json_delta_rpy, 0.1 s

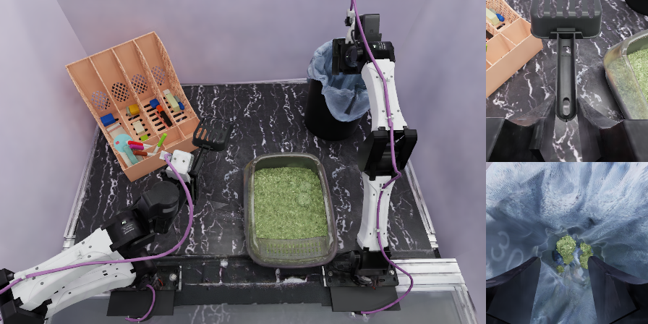R 582 -307 240, 74 1 -68, 0 -100 -1, 57. L 218 150 221, 91 -30 -27, -32 -95 -2, 21. Camera -182 6 952, 51 1 -86, -1 -100 -2

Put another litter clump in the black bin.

{"right": {"rotation": {"roll": 0.0, "pitch": -0.2, "yaw": 0.0}, "grip": 0.66}, "left": {"grip": 0.00}}
